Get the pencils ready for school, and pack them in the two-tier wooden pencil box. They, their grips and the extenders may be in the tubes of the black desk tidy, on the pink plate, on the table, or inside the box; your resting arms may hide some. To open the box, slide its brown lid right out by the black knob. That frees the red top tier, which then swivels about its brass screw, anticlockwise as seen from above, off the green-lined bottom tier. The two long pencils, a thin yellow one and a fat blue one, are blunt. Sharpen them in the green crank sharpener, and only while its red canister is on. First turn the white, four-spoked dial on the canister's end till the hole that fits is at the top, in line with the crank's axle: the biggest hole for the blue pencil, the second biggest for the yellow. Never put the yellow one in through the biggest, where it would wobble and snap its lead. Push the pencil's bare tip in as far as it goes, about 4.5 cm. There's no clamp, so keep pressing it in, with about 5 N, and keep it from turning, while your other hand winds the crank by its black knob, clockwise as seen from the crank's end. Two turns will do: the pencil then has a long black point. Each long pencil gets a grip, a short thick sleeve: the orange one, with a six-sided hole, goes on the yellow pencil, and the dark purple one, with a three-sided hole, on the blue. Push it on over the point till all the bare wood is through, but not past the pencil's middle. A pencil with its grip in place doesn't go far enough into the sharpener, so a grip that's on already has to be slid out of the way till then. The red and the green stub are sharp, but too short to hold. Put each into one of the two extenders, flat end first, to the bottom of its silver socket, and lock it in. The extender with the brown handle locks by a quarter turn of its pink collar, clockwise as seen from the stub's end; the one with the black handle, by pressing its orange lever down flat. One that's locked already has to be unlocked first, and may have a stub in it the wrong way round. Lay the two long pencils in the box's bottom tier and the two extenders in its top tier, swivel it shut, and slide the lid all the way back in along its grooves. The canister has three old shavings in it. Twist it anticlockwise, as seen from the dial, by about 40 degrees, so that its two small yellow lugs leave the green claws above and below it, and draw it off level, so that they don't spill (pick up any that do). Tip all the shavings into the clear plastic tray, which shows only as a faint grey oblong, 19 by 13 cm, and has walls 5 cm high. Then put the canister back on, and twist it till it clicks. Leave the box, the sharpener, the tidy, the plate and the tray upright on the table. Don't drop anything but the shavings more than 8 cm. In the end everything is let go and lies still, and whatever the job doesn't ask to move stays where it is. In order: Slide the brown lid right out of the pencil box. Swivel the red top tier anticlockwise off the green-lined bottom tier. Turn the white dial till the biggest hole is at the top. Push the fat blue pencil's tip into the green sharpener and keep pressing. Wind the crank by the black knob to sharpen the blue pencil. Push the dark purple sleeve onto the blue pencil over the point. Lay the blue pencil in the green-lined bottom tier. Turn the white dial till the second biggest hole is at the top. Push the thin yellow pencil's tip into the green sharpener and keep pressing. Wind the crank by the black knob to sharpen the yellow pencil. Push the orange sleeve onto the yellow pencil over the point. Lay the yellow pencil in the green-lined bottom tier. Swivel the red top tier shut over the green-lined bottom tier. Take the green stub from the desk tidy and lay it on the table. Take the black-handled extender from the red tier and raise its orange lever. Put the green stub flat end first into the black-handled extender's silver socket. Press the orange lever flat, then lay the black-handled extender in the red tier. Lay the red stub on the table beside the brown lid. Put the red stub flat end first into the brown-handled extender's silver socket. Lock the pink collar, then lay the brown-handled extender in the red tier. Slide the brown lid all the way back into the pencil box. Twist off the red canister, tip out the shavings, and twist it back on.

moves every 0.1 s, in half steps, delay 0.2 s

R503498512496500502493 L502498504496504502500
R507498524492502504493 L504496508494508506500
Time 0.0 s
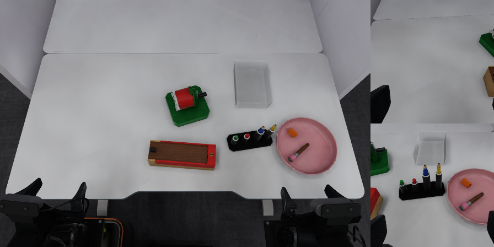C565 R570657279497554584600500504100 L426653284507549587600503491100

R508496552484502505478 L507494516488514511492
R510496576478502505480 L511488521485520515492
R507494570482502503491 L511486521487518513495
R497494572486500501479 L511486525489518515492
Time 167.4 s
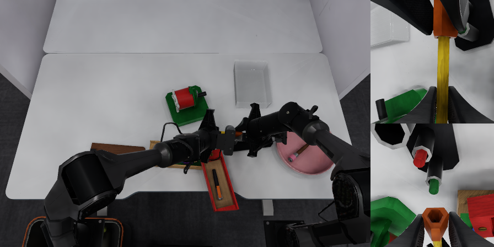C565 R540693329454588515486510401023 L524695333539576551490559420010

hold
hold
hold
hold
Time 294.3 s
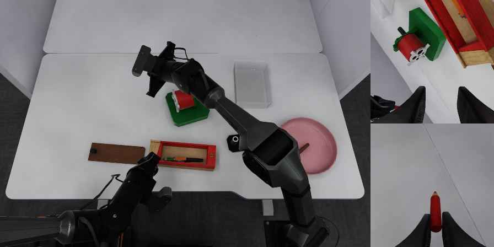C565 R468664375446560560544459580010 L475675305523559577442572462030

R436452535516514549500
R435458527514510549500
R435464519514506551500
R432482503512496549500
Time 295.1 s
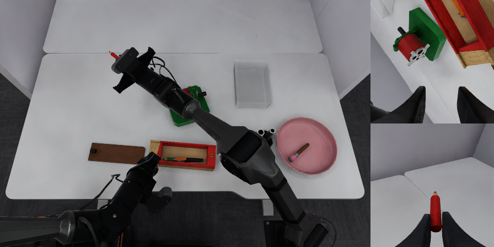C565 R445664379430524567564480574010 L475675305523559577442572462030

R463528470503476516500
R468542463498474510500
R474550457496474504500
R478554455494474502500
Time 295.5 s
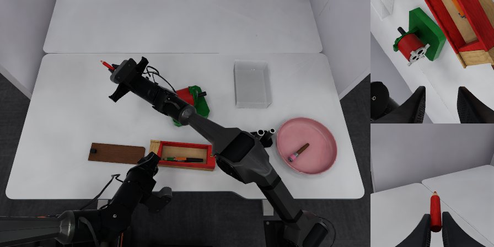C565 R439671374421519559557485581010 L475675305523559577442572462030

R487532471498482502500
R493534470496482498500
R498542468494480496500
R500554460492478492500
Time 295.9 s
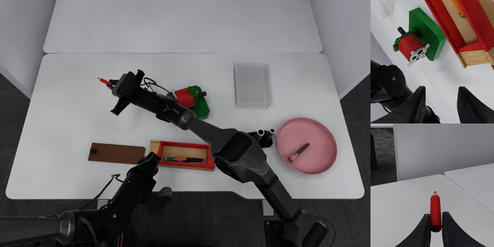C565 R436680367415522548547489588010 L475675305523559577442572462030

R501538476494484494500
R507540476494486492500
R513546471492484490500
R518556463491482488500
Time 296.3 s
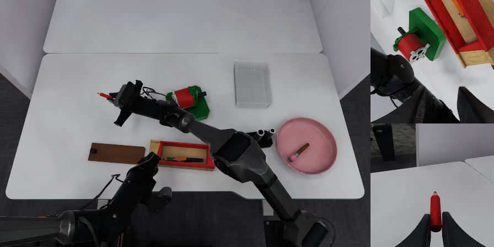C565 R435689359412529537536492593010 L475675305523559577442572462030

R515536477494486492500
R519536479494486492500
R523538479494486490500
R525544477491486488500
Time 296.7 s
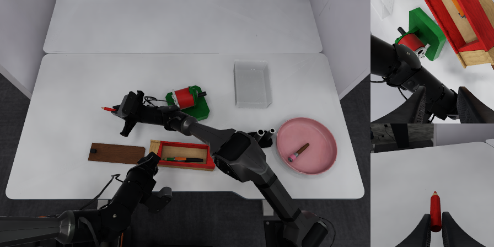C565 R437699352411537527527495596010 L475675305523559577442572462030

R521532485496490490500
R516528491496494494500
R514526495498496496500
R514526497498496496500
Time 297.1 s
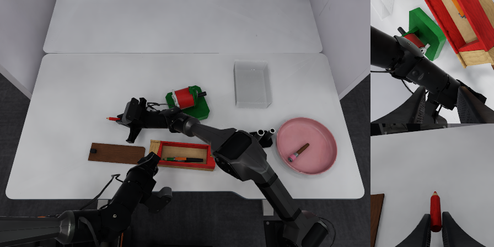C565 R440706347412543519520499598010 L475675305523559577442572462030

R512524501
R512516503500496498500
R508512508
R507510512
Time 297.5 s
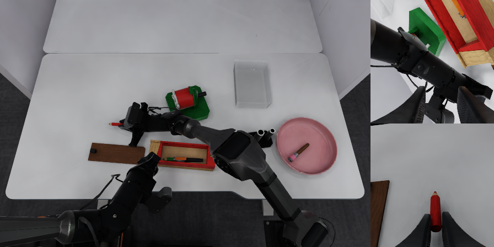C565 R441711344413546516518501598010 L475675305523559577442572462030

R507510514
R505506514
R503498516
R503496518504502504500
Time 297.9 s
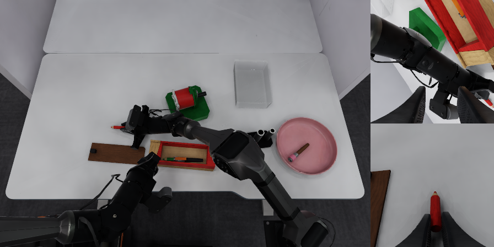C565 R442715343413547514517502599010 L475675305523559577442572462030

R503496518504502504514
R503494518504502504512
R503494518504502502506
R503488518
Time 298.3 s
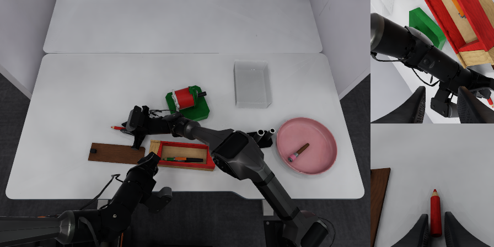C565 R442716343413547514517501599022 L475675305523559577442572462030

R503486518
R501488516
R501490512
R500492508
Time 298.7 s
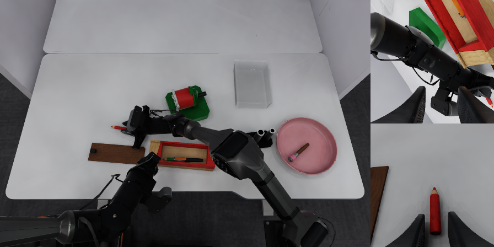C565 R442715345413547515517500599022 L475675305523559577442572462030

R500498502
hold
hold
R500490498
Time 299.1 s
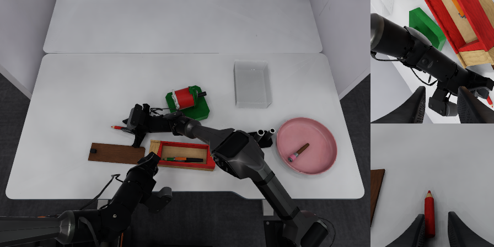C565 R442714346413546516517500598022 L475675305523559577442572462030

R500480498
R492456492498498502500
R483434487498498504500
R473420485494500510500 L494504506496498498500
R465412488495502514500 L491508512492496498500
R463422486495502514500 L489510515490496498500
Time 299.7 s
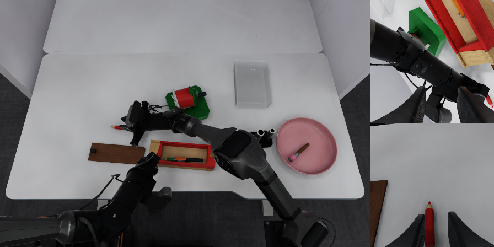C565 R441706346411544516518501598022 L475675305523559577442572462030

R474422501493510514500 L481520521484494497500
R487418519489516517500 L475528529478492495500
R495424528489520517500 L475530529476492495500
R510430544489524515500 L475532531474492495500
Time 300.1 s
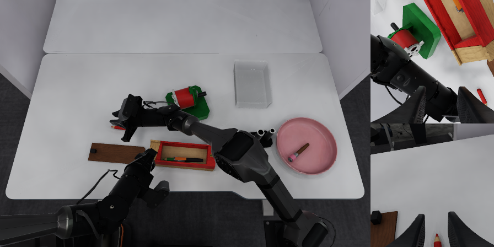C565 R436695346409537518522506597022 L471677309520564574445570454030

R525438555489528513500 L474532533474492495500
R533444560488528511500 L474534535472492493500
R547452568488532509500 L476536535472494493500
R557462569488532507500 L476538537472494493500
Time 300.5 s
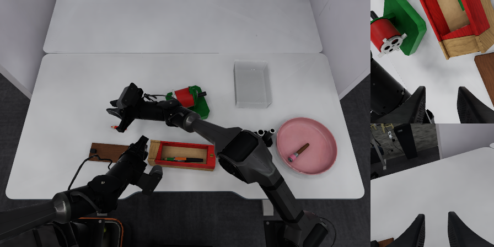C565 R438684353409531528533514593022 L465682315516574565451564441030

R561468567488532507500 L476538537472492493500
R544482544492522502500 L487526525482496495500
R548488540492520500500 L485526527482496495500
R554490543492522500500 L480528533480492495500
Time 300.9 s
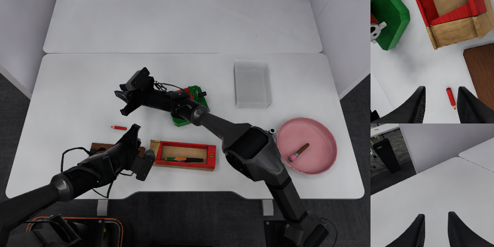C565 R446678364414529541548521585022 L459688320515583554456554429030

R565488551490526500500 L474532541476490493500
R550490538492520500500 L483524529482494495500
R556494539492520498505 L481526529482494495500
R562496539492522498505 L473530531480490495500
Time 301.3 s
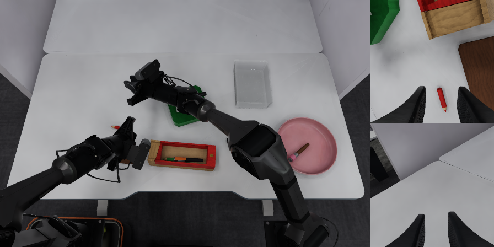C565 R454676372419530550557524578022 L456692325515588544461546421030

R572496545490526500500 L466536538474488495500
R556496531492520500500 L475528525480492497500
R562498531492520498500 L475528525480492497500
R568500531492522496500 L471532527478490497500
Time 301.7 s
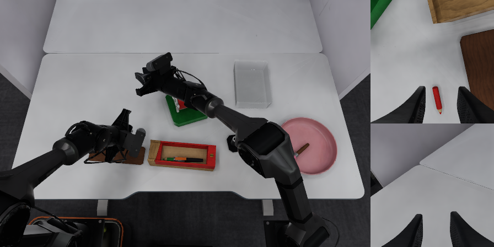C565 R464675379425532558566528570026 L452696331515593535466538414030

R578502536490524496500 L466536534474488497500
R559502527492518498500 L473528523480492497500
R563504525492520498500 L473528523478492497500
R569506523490522498500 L469532527476490495500
